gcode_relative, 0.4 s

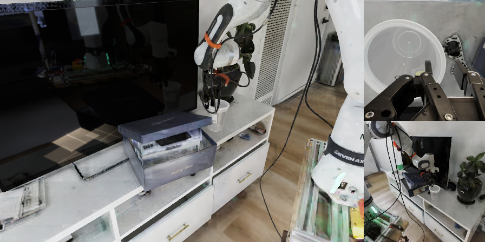R 533 -278 152, 0 1 -100, 32 95 1, 35. Camera 124 688 686, 43 -74 -51, -86 -50 0

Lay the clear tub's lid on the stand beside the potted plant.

G91 G1 X0.0 Y-0.1 Z-7.8 A0.0 B0.0 C0.0 S35.1
